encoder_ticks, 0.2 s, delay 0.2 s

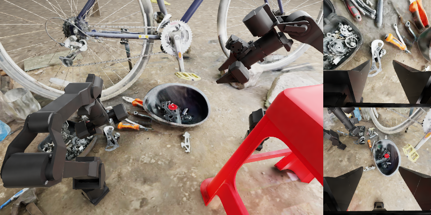R joints 1 48 76 -75 1 1, 118 -169 309, 41 54 -74, 79 -61 0, 86. L joints 37 59 41 -54 7 -25, 191 243 100, 25 -20 -95, 8 -97 23, 54. Camera -340 211 632, 72 -25 -65, -33 -94 0
2060,2596,2908,1195,2055,2055,86,2466,2720,2511,1432,2123,1765,54

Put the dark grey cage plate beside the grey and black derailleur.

2060,2596,2908,1195,2055,2055,86,2290,2956,2747,1399,2063,1543,54
